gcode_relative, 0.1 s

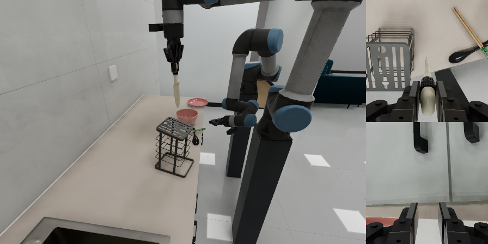R 279 26 369, 75 -55 -37, 60 80 3, 20. L 466 403 811, -2 -3 -100, -27 -96 3, 15. Camera 328 1123 952, 13 -87 -48, -99 -14 0

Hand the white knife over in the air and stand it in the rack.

T1 G91 G1 X1.6 Y-4.7 Z-25.1 A-2.5 B-2.9 C-0.1 S20.3
T2 G91 G1 X0.0 Y17.1 Z-1.3 A0.2 B-0.2 C-0.1 S5.9
